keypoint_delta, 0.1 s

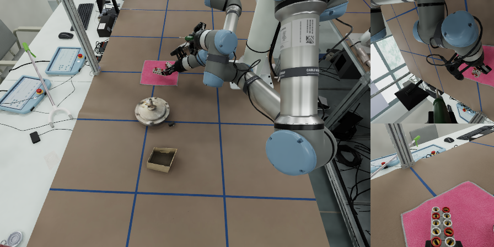R -129 934 1064, -75 59 30, 49 19 85, 36. L 22 593 894, -37 48 79, -33 73 -60, 23. Camera 1002, 0 81 58, 100 0 0

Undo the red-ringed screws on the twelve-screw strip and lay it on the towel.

R505515490516504534476483475 L500500500508483514493517486
